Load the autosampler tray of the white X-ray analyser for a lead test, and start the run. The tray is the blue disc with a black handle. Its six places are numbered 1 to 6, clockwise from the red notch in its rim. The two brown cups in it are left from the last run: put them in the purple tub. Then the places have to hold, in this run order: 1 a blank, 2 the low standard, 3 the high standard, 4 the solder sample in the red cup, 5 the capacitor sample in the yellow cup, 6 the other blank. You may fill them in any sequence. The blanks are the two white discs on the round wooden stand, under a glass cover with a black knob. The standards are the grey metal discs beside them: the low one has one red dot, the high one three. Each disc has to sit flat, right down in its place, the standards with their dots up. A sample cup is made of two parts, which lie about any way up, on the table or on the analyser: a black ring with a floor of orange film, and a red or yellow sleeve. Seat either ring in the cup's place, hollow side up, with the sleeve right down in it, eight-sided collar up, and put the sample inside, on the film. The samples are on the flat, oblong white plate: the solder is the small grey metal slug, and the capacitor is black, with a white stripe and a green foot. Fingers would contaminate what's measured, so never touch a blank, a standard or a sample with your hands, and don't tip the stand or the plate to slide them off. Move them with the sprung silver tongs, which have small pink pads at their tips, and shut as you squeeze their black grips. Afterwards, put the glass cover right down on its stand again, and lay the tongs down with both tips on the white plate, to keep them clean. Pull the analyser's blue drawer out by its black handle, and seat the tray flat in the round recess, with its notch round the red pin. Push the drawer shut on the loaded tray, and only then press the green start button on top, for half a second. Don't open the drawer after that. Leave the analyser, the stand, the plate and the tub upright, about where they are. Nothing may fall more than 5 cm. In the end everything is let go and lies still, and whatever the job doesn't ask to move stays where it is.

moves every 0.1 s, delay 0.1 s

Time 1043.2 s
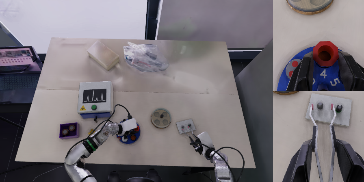C564 R575736295468571562589501545030e586697221 L503740309571568520528499404030e440697267

L503488498494500513490
L503492497496500509490
L502497496497501504490
L503499497
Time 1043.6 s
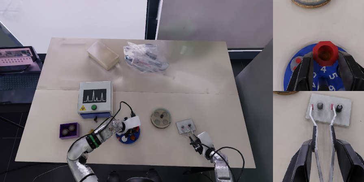C564 R575736295468571562589501545030e586697221 L502738309560578517529498404030e443692271

L505497499
L505496500
L505495500
L504496500
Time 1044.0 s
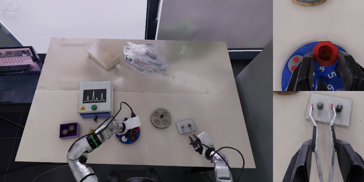C564 R575736295468571562589501545030e586697221 L502738309559579516529498404030e443692271

L503498499
L502499499
L502499500
hold
